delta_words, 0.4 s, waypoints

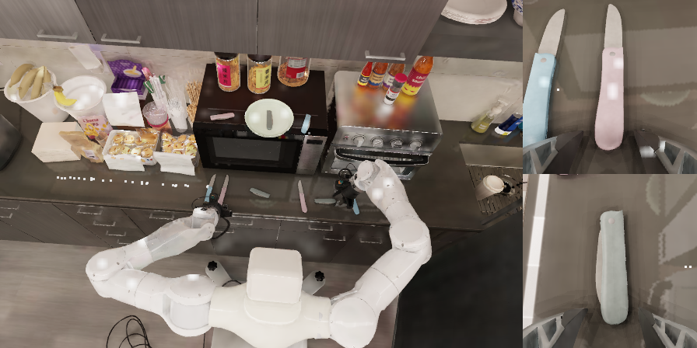R 347 1194 558, -34 94 1, 4 0 100, 37. L -150 1204 536, 10 77 64, 99 1 -16, 38. Camera 1216, 2 87 50, 100 -2 0

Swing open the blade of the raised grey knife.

R down 11 cw 1 open 1 L up 1 tipaway 0 open 1
